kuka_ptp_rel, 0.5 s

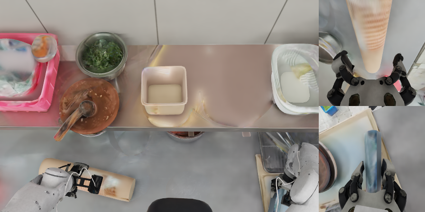R joints -140 60 74 -81 -103 5 -67, 255 -447 39, -54 19 -82, 34 94 0, 50. L joints 88 42 -65 -128 59 -30 -4, 294 395 128, 19 -5 -98, -96 21 -20, 119. Camera 144 0 1324, 38 5 -92, 3 -100 -5

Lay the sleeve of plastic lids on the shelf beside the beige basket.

R: PTP_REL {A1 0.12, A2 1.02, A3 -0.91, A4 -0.11, A5 0.94, A6 0.79, A7 0.01}
R: GRIP(0.0)
L: GRIP(120.2)
